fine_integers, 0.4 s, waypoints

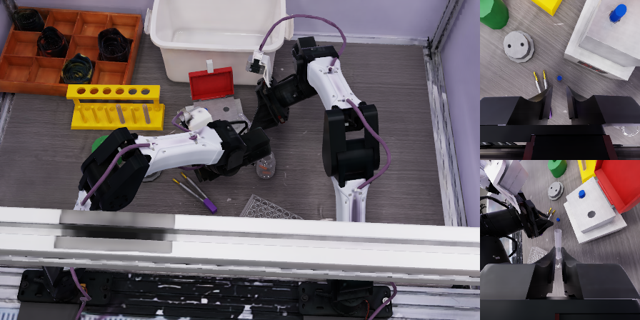R 369 -92 132, -17 84 -51, 87 -12 -48, 10. L 296 23 58, 54 42 -73, 60 -80 -2, 30. Camera -391 -88 1284, 50 2 -87, 5 -100 0
36919,-9164,13154,-17795,-11859,-4643,1017,29631,2270,5830,-25740,-8480,-10153,3011

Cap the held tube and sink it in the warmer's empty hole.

36917,-9150,13174,-17789,-11856,-4646,0,30518,3006,3500,-25753,-8539,-10139,2974
